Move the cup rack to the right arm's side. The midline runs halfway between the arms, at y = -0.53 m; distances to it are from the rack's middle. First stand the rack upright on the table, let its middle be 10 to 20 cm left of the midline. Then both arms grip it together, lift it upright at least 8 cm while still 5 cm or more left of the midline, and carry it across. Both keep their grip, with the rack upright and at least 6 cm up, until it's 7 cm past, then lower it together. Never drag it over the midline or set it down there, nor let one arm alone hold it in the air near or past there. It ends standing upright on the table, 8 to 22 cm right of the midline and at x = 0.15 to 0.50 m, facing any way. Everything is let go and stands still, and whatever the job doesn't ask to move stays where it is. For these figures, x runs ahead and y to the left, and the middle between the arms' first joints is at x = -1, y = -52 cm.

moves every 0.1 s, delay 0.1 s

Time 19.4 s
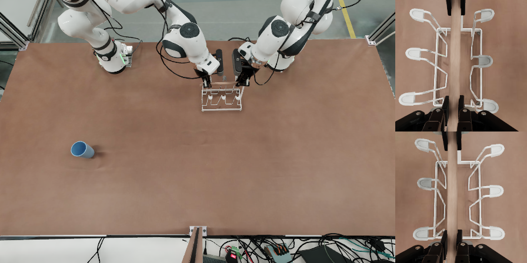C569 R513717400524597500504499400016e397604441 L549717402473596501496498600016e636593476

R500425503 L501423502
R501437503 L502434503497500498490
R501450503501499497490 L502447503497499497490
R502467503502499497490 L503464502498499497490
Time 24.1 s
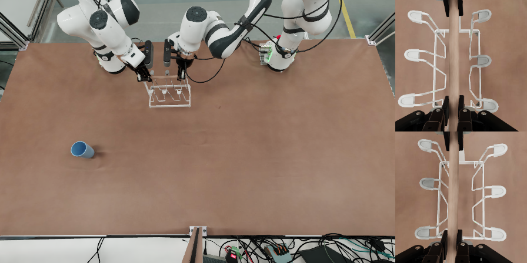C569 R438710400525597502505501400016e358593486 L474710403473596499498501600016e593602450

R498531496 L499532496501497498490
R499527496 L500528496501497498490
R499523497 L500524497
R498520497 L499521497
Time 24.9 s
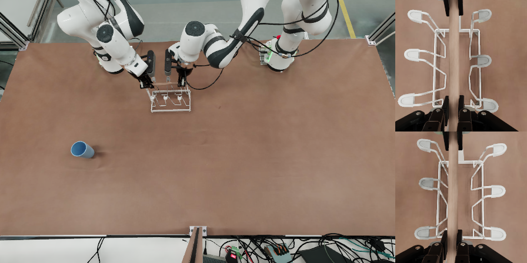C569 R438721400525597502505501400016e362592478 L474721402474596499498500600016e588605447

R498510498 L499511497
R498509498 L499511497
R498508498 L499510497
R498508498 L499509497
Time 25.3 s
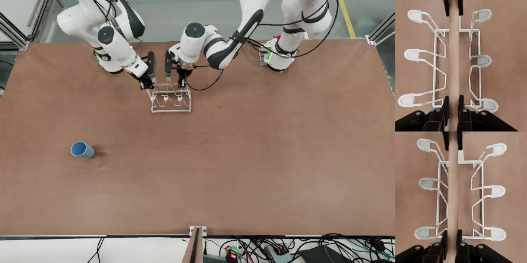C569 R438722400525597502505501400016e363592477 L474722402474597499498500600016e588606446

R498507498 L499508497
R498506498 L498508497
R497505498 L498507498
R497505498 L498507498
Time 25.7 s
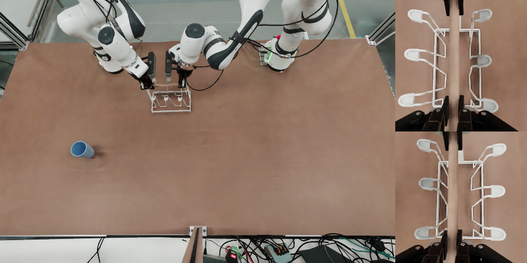C569 R438723400525597502505501400016e363592476 L474723402474597499497500600016e587606446

R497505499 L498506498
R497505500 L498505499
R497505501 L498505500
R497504502 L498505501
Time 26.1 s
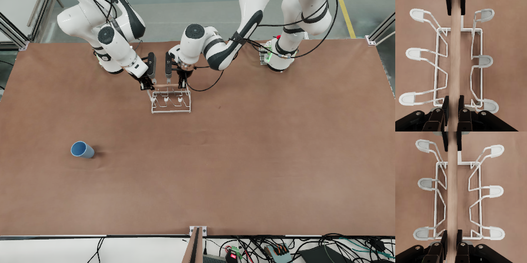C569 R438723399526597500504499400016e363592476 L474723401474597499495500600016e587606446

R497504502 L498505501
R497504502 L498505501
R497504502 L498505501
R497504502 L498505501
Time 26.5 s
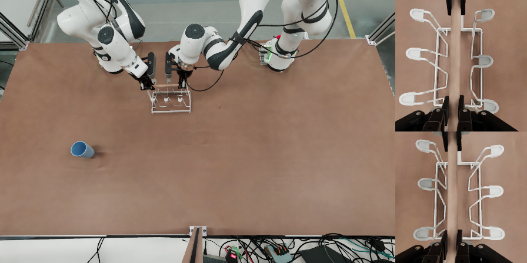C569 R438723399526597500504499400016e363592476 L474723401474597499495500600016e587606446

R497504502 L498505501
R497504502 L498505501
R497504502 L498505501
R498502501501500501524 L499502500500501500525
R500499500501500501524 L500500500500501500525
R500498500501500501524 L500498500500501500525
R500496499501500500516 L500496499500501500517
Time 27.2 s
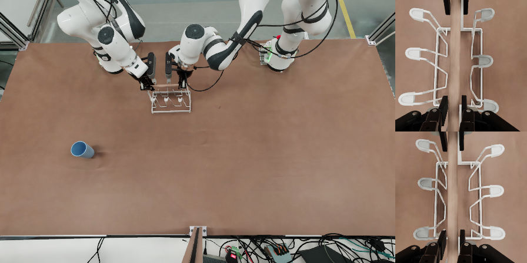C569 R438724399526597501504500400036e363592476 L474724401475597499495500600035e587606446

R500490499 L501489499500501500506
R499486498 L502483499
R495468499500500500509 L508466499500501500509
R491451499500500500509 L514450500500501500509
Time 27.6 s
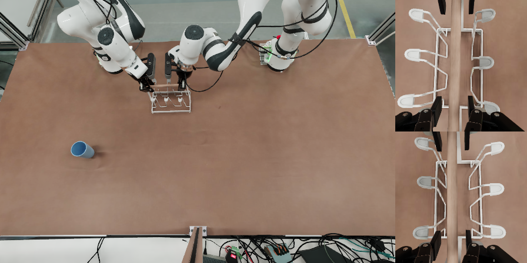C569 R438724399526597501503500400040e362592477 L473723401474596498495500600040e587606446

R486433499500499500522 L521434502500501499522
R480421498499500501514 L527423504501501499514
R478426498498501502513 L529427505501501499513
R477435499497501503500 L528437506
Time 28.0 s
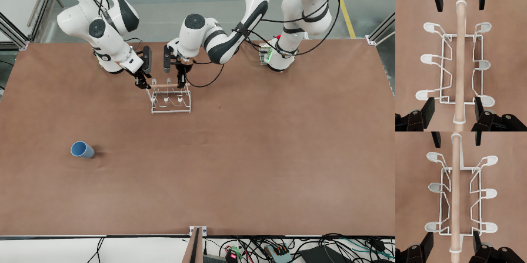C569 R437710399528596503505502400061e357593484 L475710400474596497495502600061e592603449

R481455499498501503500 L523457507
R483470499498502504500 L519473508503501499500
R486482497499502504500 L515486509504501499500
R487488497499502505500 L513491509504501499500
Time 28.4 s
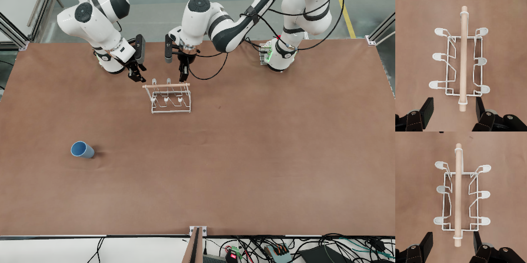C569 R434698399530596502505500400062e352596493 L478698399474597496495503600062e598599453

R488489497500502505500 L512492509504501500500
R488489497500502504500 L511491508504501500500
R489489496499502504500 L511491508504501500500
R489489496499501504500 L511491508504501500500
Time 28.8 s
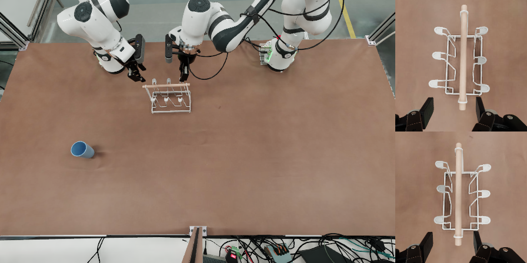C569 R433698399529596502505500400062e351596493 L479698399475597496494502600062e598599453

R491489497499501504500 L510491508503502500500
R494491499 L508492507
R497495501 L506495506
R500499502 L503498504
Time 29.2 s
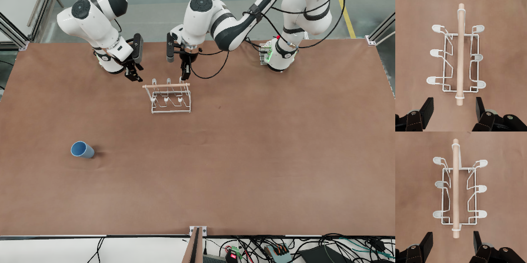C569 R431696398526597501504500400062e352596494 L481696401475597499495500600062e600598454

R500502502 L501501502
R500503501 L499502500
R500503501 L498502499
R499503500 L498501498
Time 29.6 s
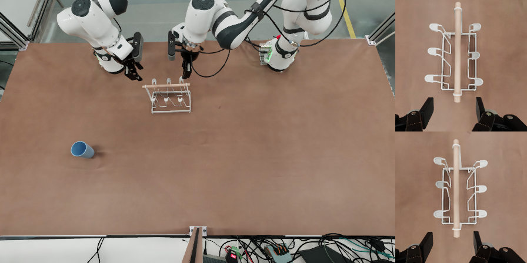C569 R431695399525597501504500400062e351597495 L482695402475597499496500600062e601597455

R500503500 L497501498
R500502500 L497501498
L497501499
L497501499
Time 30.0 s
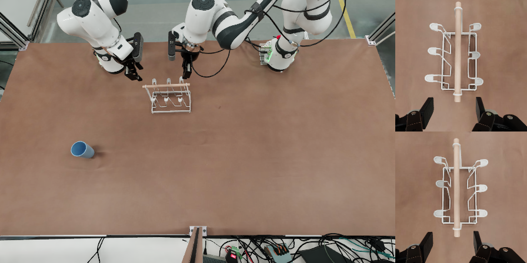C569 R431695399525597501504500400062e352597495 L482696402475597499496500600062e601597455

L497501499
L497501499
L497501499
L497501499
L497501499
L497501499
L497500499
L497500499
L498499499
hold
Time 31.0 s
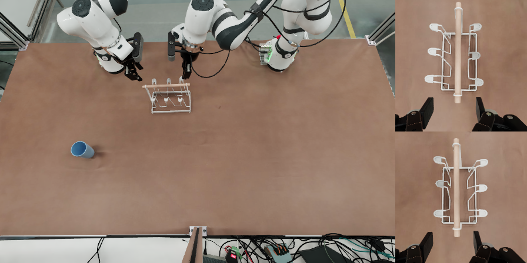C569 R431695399525597501504500400062e352597495 L481696401475597499496500600062e600598454

hold
hold
hold
hold
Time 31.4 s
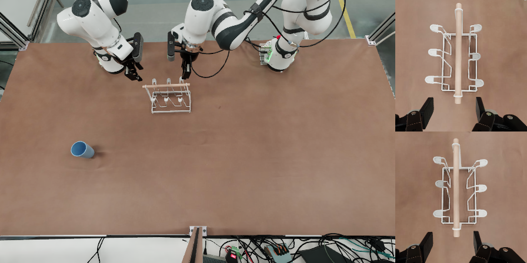C569 R431695399525597500504499400062e352597495 L481696401475597499496500600062e600598454

done
